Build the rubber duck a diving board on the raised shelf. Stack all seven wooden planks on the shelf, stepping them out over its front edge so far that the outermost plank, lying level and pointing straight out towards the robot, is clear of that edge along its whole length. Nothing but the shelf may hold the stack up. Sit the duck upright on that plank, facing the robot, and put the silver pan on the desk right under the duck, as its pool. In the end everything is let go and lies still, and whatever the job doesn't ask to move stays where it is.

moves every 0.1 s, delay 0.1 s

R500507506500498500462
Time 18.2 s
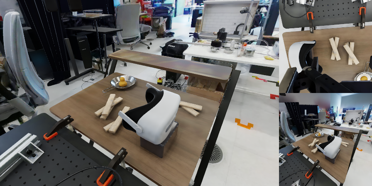C532 R462504332501600497422502562085e389420240

R501513511500497500462
R502531527500492500465
R502547540501487500474
R501561550500483501484
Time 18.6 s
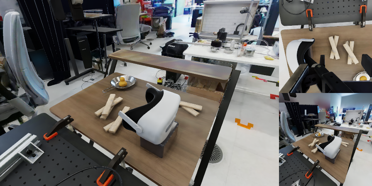C532 R463508336501600498420503560059e392419243

R501568555500481502493
R502571556500481502500
R503572556500481502500
R503572555500481502500
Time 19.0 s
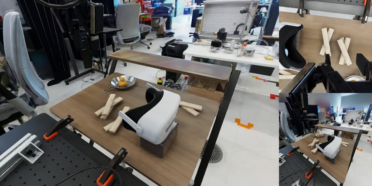C532 R463528350502600498410503544047e403416258

R504571556500480502500
R505571554501480502500
R506571553501481502500
R506565547500483502500
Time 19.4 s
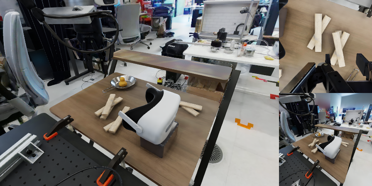C532 R463549364501600500404501526047e415418278

R506560543500484501500
R506548536500487501500
R505538529500489500500
R505524521500492500500
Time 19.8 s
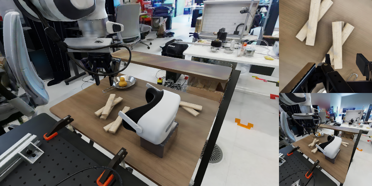C532 R464567374499600500401499513047e424425294

R505514516500495499500
R504505512501496499500
R504500509501497499500
R503498506
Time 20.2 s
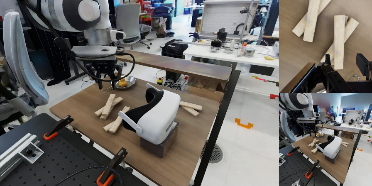C532 R464573377499600499400499509047e428428300

R502498505
R502499504
R502499504
R502499504
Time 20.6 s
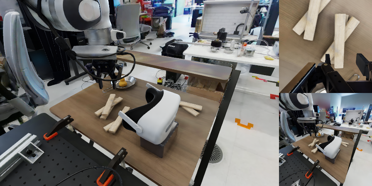C532 R464572378499600500400499508047e428428300

R501500503
hold
hold
hold
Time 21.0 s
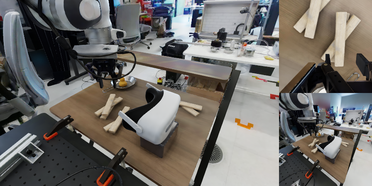C532 R465572378499600500400499507047e428428300

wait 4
R499506493
R497513487
R495524478
R494529473
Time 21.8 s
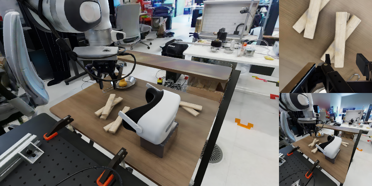C532 R464574378499600500400499507047e428429301

R495530471
R497522476
R499518481
R501515486
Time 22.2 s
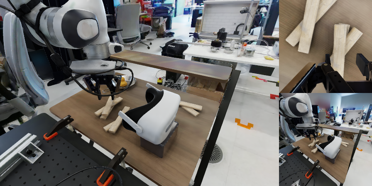C532 R462583372499600500400499507047e430431303

R501514488
R502513489
R501511489
R502510490
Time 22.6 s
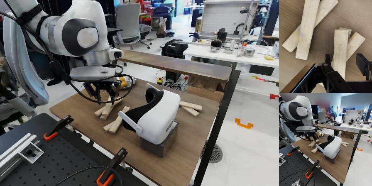C532 R462587371499600500400499507047e431433305

R502509491
R502509491
R502507492
R502505493
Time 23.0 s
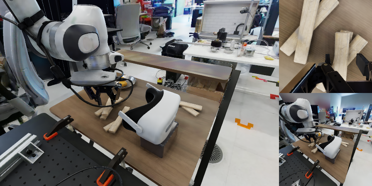C532 R462590370499600500400499507047e432434307

R502502493
R502500494
R502499494
R502499494
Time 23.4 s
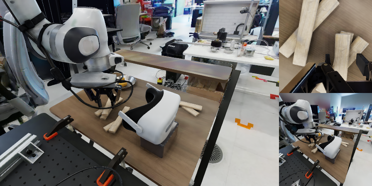C532 R462591370499600500400499506047e433435307

R502499494
R501499495
R500499496
R499498497
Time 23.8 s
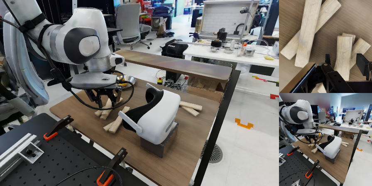C532 R463591369499600500400499507047e433435307

R499498498
R500497499
R500497500
R500497500
R500497499
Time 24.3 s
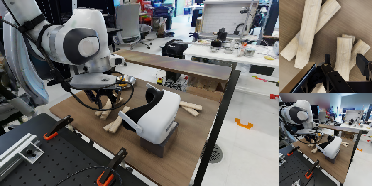C532 R462591369499600500400499507047e433435307

R500498499
hold
hold
hold
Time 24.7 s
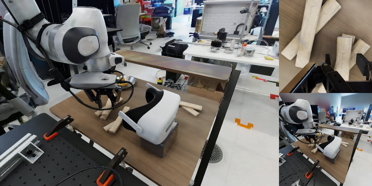C532 R463591368500600500400500507047e433434307

hold
R499500500499501500460
R499500500499501500460
R499500500499501500460
R499500500499501500464
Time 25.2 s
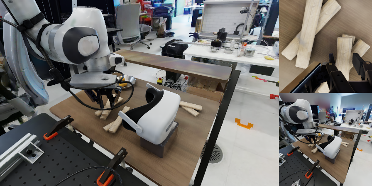C532 R463591368500600500400500507030e433434307

R499500500499501500474
R499500500499501500476
R499500500499500500476
R499500500500500500476
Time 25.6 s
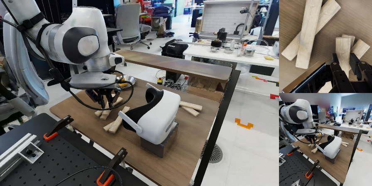C532 R463591368500600500400500508024e432434306

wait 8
R501492501
R501484501
R511467508500502500490
R520451515500504500490
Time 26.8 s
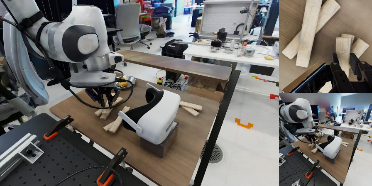C532 R463589369500600500400500507023e432433305

R535444526500509500490
R545444535500513501490
R552449540500516501490
R555456543501517502490
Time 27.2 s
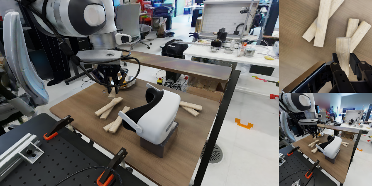C532 R474570377502600499402502518023e430429300

R556464547501517502490
R557471551500517502490
R559481556500517503490
R561490561500517503490
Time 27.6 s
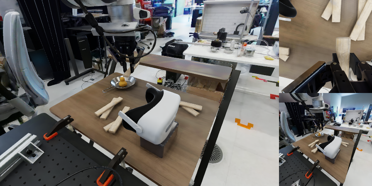C532 R488557386503600500405503532023e432431301

R561500564500517503490
R562507566500517503490
R557513563501515503490
R552517560501513503490
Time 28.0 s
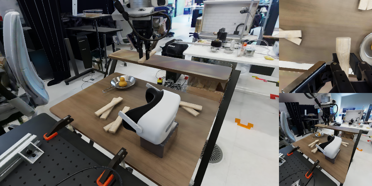C532 R504551401503600499412503548023e438440310

R543518550501509503490
R536518543501506503490
R527516532502504503490
R520515524502503503490
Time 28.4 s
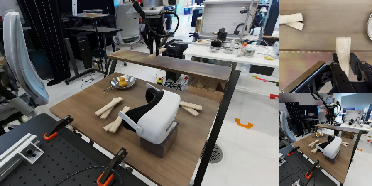C532 R514552414503600498417503556023e445455319

R514513515502502503490
R510512510502501503490
R508512507502501503490
R506512505502501503490
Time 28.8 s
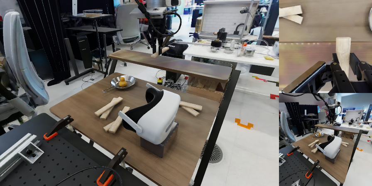C532 R517552417503600498418503556023e447461322

R505512504501501503490
R505512503501501504490
R505511503501501503490
R504508503
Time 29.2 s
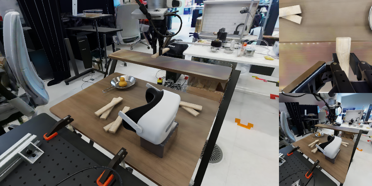C532 R518554418501600498418502557023e448463323

R502504503
R499500502
R497497502
R497497500
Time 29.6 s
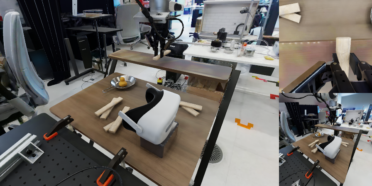C532 R519556419500600499419501558023e449466323

R498498499
R499499497
R499499497
R499499497
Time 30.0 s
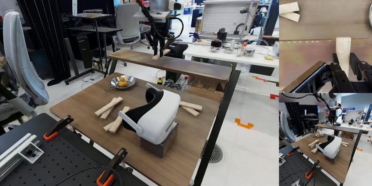C532 R519555419500600500418500557023e449466323

R499499498
R498499498
R498499498
R499499498
R499499498
R499499498
R499499498
R499499498
R499500498
hold
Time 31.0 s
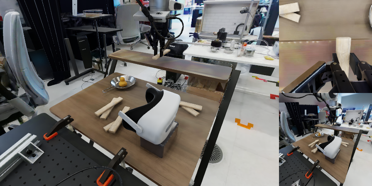C532 R518555419500600499418500557023e449466323

hold
hold
hold
hold
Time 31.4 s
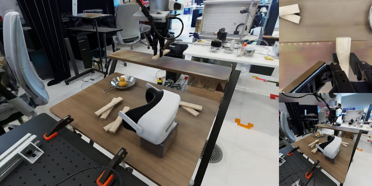C532 R518555418499600499418500557023e449466323

hold
R500504505
R499509509
R499515510
R500520511501499499490
R502522511
R503521512
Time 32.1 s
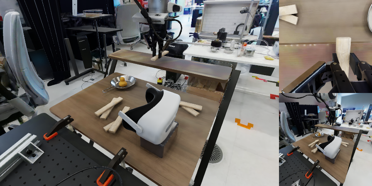C532 R517557419498600499418499557023e449466323

R504516511
R505514511
R505513510
R506514510
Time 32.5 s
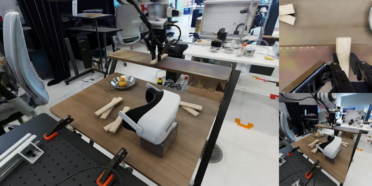C532 R516561419498600499418499557023e450468324

R506513510
R505512510
R505511510
R505509510
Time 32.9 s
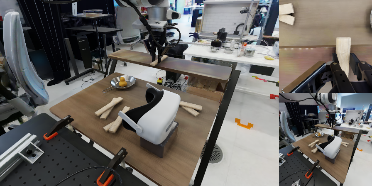C532 R516563419498600499418499557023e450469324

R505508510
R505507510
R505507510
R505507509
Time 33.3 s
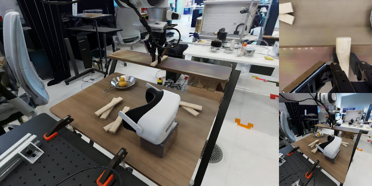C532 R516564420499600499418499557023e450469325

R505506507
R504505504
R503505501
R502505499
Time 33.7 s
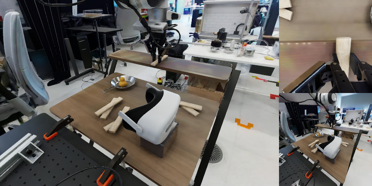C532 R517564422500600501417499556023e450471325

R501505498
R501505498
R501505498
R500503498498500500524
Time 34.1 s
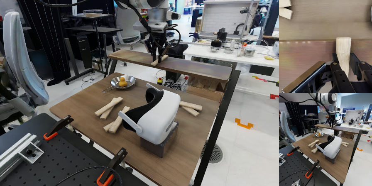C532 R517564422500600501417499556023e450472325

R499500499498500500524
R499500498498500500524
R499498498498500500517
R500486496499500500508
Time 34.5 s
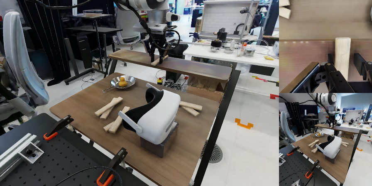C532 R517565423500600501417499556043e450473326

R500477494
R487471480
R484473477498501500500
R470470462
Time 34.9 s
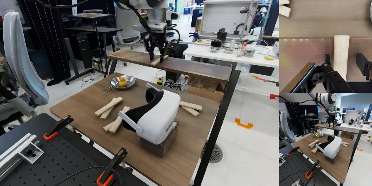C532 R517563423500600502417499556048e449471325

R455475446498503500500
R441481431498504500500
R430490420497504501500
R419504408495504502500
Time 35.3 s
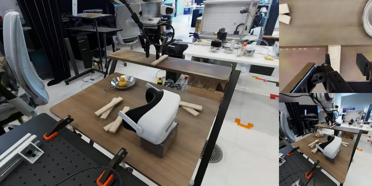C532 R510557419502600505418499557048e445457321

R412525400493505503500
R409540397493505503500
R413544403494505503500
R421536416497504501500
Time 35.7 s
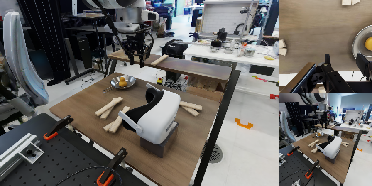C532 R491564401500600501420499560048e436441312

R433523432499504499500
R441515443500503499500
R452507454
R461503461
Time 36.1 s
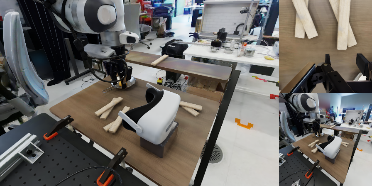C532 R473577385499600499422500562048e431435308

R472497470
R480493476
R485489482
R489488485
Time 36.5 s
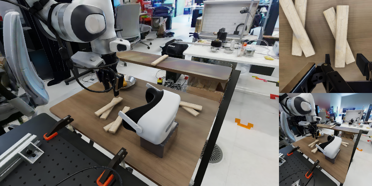C532 R467580380499600499422500563048e428433307

R490487487
R490487488
R490488488
R490488487
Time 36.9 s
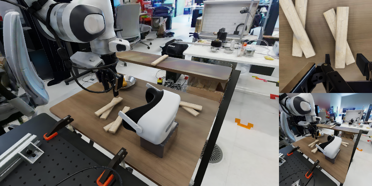C532 R467580379499600500422500563048e428432306

R491489488
R493491491
R496494494
R498498497
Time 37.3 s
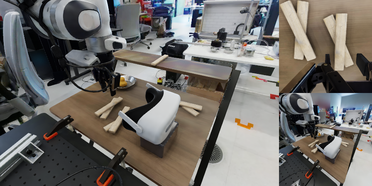C532 R464577376500600500422500563048e427430304

hold
R501503501
R502503502
R502502503
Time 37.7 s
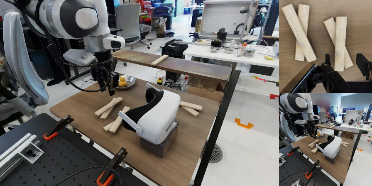C532 R464577375500600500422500563048e426429302

R502502503
R502502503
R502502503
R502502503
R502502503
R502502503
R502502502
R501502501
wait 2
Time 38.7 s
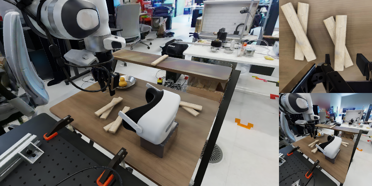C532 R464577376500600500422500563048e426430303

hold
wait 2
R502501494499497499500
R504502489498494497500
R507505479496489494500
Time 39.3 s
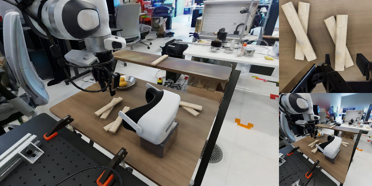C532 R465577376501600499422501562048e427430303

R509507471494484492500
R510509465494482491500
R509509463494480490500
R508508461495481490500
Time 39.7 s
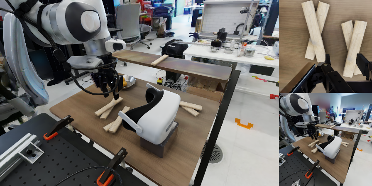C532 R469580368511599494412512547048e427430303

R508508459496482491500
R507509459498488494500
R505509462499494497500
R503509467
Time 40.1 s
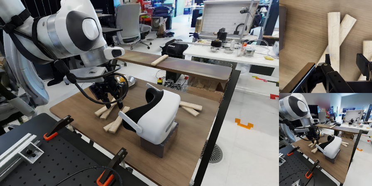C532 R474585357519598492408521532048e426430303

R501506476
R499508483
R498510488
R498511491
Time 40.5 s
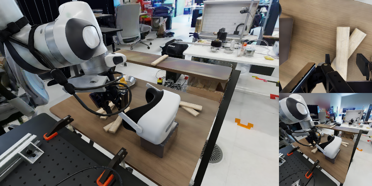C532 R475587352519598492408521532048e427430303

R498511492
R499510493
R499508494
R499508495
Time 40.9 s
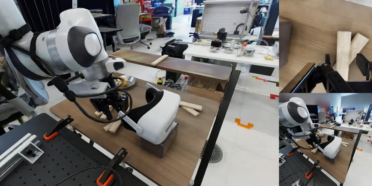C532 R475590350519598492407520532048e428432305

R499508497
R499505498
R499503498
hold
